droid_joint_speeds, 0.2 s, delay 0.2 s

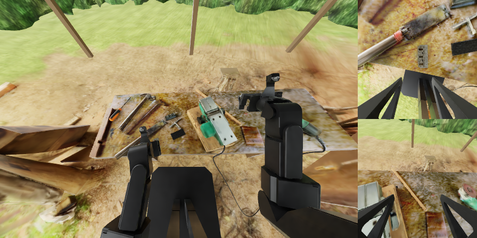R joints -1 16 -8 -119 -11 1 64, 534 -306 261, 85 -9 -53, -3 -99 11, 99. L joints -22 5 -9 121 -12 18 -83, 337 171 91, 29 8 -95, 24 -97 -1, 62. Torso joints 14. Base. Camera 218 25 610, 50 0 -87, 0 -100 0

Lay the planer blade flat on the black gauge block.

[0.00, 0.00, 0.00, 0.00, 0.00, 0.00, 0.00, 0.01, 0.00, 0.00, 0.00, 0.00, 0.00, 0.00, 0.00, 0.38, 0.000, 0.048, -0.010, 0.00]
